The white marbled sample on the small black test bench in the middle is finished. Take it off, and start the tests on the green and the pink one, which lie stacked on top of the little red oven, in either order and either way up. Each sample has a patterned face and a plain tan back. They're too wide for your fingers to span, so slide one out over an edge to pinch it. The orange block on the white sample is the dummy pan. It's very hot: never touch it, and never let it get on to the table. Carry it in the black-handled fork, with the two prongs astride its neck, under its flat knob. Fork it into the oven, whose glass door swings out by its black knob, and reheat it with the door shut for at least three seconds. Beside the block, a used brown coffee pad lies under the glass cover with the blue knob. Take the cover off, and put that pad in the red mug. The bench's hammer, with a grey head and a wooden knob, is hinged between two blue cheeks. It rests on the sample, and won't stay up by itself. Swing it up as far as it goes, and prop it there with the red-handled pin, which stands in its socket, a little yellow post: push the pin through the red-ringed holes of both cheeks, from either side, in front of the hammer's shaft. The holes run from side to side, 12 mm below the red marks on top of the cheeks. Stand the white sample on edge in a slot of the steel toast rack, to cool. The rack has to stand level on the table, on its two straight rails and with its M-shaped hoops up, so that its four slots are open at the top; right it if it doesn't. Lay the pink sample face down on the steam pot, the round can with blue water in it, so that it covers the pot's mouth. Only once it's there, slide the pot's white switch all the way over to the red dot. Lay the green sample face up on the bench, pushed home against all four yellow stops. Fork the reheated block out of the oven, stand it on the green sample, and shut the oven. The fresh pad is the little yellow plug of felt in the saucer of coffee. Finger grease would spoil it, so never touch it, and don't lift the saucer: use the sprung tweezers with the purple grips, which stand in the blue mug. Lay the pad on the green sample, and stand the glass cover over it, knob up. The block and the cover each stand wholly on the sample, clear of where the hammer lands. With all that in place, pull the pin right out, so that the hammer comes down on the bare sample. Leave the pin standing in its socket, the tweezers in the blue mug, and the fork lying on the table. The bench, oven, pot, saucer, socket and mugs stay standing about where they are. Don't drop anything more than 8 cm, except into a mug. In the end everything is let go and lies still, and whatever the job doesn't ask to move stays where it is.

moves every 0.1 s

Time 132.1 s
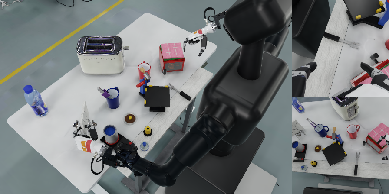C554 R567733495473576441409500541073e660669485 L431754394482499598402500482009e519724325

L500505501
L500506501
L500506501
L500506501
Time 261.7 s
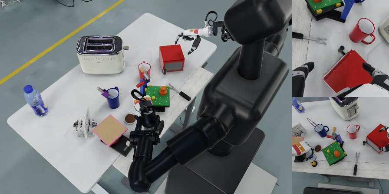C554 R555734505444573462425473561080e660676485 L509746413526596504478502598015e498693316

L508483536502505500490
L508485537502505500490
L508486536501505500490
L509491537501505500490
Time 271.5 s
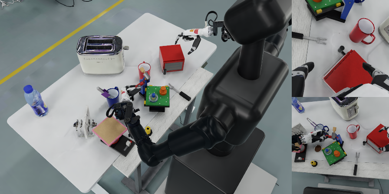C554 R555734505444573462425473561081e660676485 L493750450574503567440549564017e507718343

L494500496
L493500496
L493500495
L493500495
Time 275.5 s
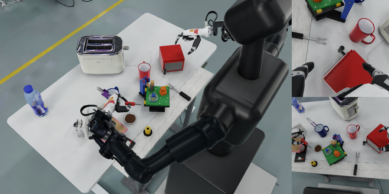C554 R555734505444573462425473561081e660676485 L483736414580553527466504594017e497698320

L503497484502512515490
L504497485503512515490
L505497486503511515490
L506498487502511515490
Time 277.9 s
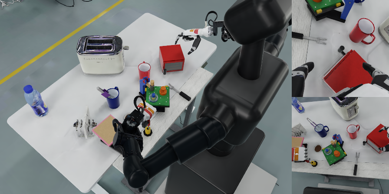C554 R555734505444573462425473561081e660676485 L506751401503600503552496585017e495680313

L496502504
L498505502
L500507500
L500504500
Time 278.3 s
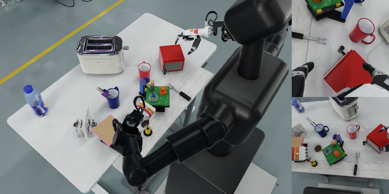C554 R555734505444573462425473561081e660676485 L506752401502600504552495585017e495680314

L500502500e498497503
hold
L498498502
L498499501
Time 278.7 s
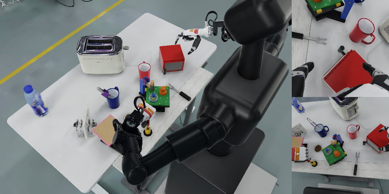C554 R555734505444573462425473561081e660676485 L506753401502600504553496585017e494679315

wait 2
L499503501
L500505501
L501505501
L501506500
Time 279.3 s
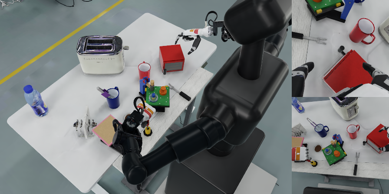C554 R555734505444573462425473561081e660676485 L506754402502600504552495585017e494680315

L501507500
L501508499e497497506
L501506500e497495506
L497501504
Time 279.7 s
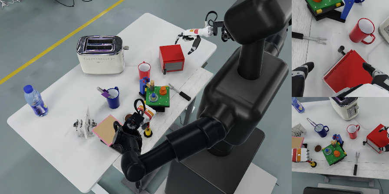C554 R555734505444573462425473561081e660676485 L506756401502600504552496585017e493680317

L499503503
L500507500
L501505500
L501505500
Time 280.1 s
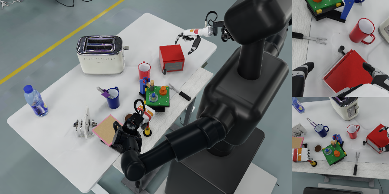C554 R555734505444573462425473561081e660676485 L506758402502600504552495585017e493680317

L501507500
L501508500e497498506
L501505500e497496506
L498501503
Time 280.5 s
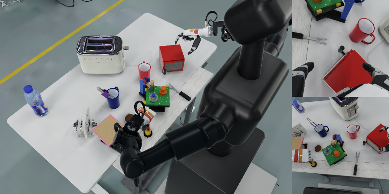C554 R555734505444573462425473561081e660676485 L506760401502600504552496585017e492680319

L499504502
L500507500
L501505500
L501505500
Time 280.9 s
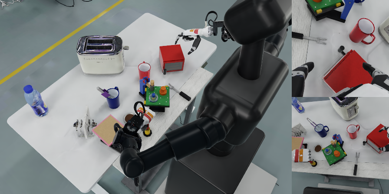C554 R555734505444573462425473561081e660676485 L506762402502600504552495585017e492681320

L501507500
L501508500
L501505500e497497506
L501502500e497495505
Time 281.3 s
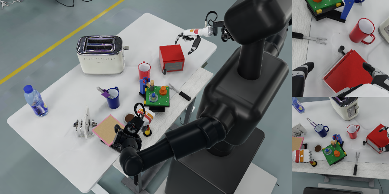C554 R555734505444573462425473561081e660676485 L506764402502600505552495585017e492681321

L500500500500500500490
L500500500
hold
hold
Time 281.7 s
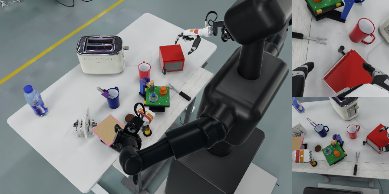C554 R555734505444573462425473561081e660676485 L506764402502600505552495585017e492681321

L500501500500500500525
L500501500500500500525
L500500500500500500516
L500500500500500500505
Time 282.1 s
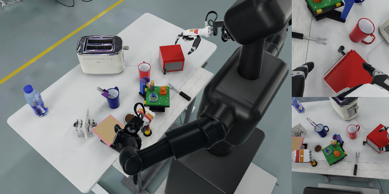C554 R555734505444573462425473561081e660676485 L506764402502600505552495585031e492680321

hold
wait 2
L500486499
L500471499
L495472496500494497500
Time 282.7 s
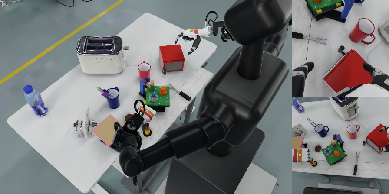C554 R555734505444573462425473561081e660676485 L506757402504600505550494586031e492677319

L491480491500488493500
L490489486499486491512
L490493486499485491512
L491494486499485491519
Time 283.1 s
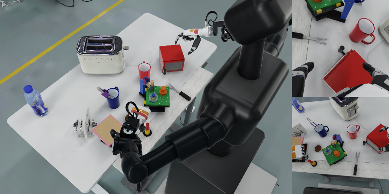C554 R555734505444573462425473561081e660676485 L503751398516598507530489595043e495673312

L491494486499485490516
L491494486499485490521
L492493486499485490516
L492493486499485490520
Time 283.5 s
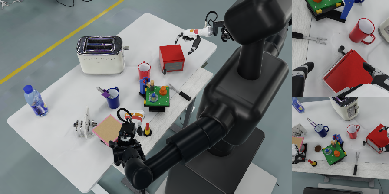C554 R555734505444573462425473561081e660676485 L499748393530595511506486599065e498670307

L491494486499485491516
L491494486499486491512
L492494486499486490508
L492494486499485490505
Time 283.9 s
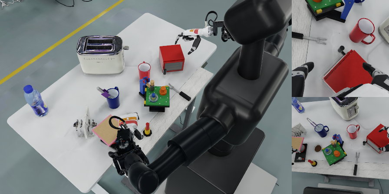C554 R555734505444573462425473561081e660676485 L495745388540590519483487598078e501667303

L493494486499485490500
L492494486499485490500
L492494486499485490500
L496498491499492495500
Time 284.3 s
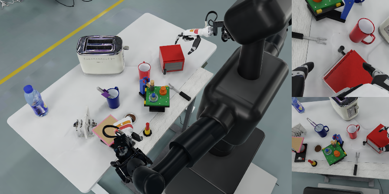C554 R555734505444573462425473561081e660676485 L492742384547584528462491592078e505663299

L497498492499493496500
L497496492499491494500
L496497491499491494500
L498499494499495496500
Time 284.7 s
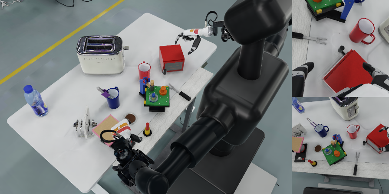C554 R555734505444573462425473561081e660676485 L490741381550580533451495587078e506661298

L499499495499497497500
L498498495500495496500
L498497495500494496500
L498498494499495496500
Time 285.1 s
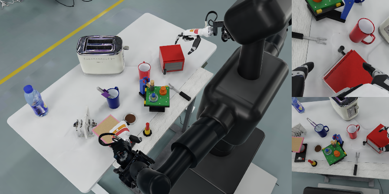C554 R555734505444573462425473561081e660676485 L489740379551578536445498583078e508660297

L498498494499495496500
L498499496500496497500
hold
hold
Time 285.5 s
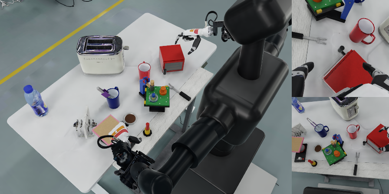C554 R555734505444573462425473561081e660676485 L488739378552576538441500581078e508659297

hold
hold
hold
hold
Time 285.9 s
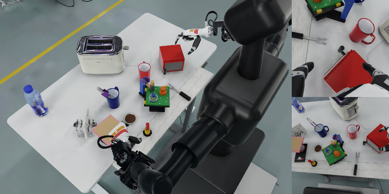C554 R555734505444573462425473561081e660676485 L488739378552576538441500581078e508659297

hold
hold
hold
hold
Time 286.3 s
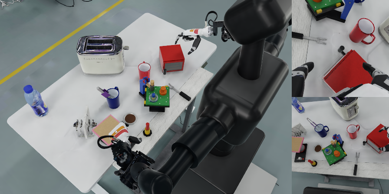C554 R555734505444573462425473561082e660676485 L488739378552576538441500581078e508659297

hold
hold
hold
hold
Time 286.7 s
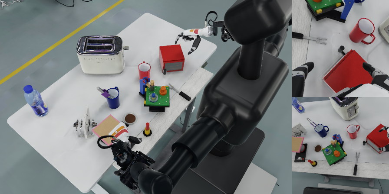C554 R555734505444573462425473561082e660676485 L488739378552576538441500581078e508659297

done
